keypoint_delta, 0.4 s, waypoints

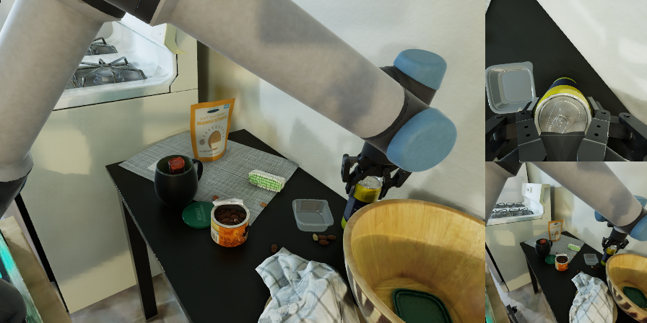R 291 406 535, 1 99 15, 100 0 -9, 54. Camera 524, 3 54 84, 100 -5 0

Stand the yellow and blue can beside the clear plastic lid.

R500501500467501502529501497
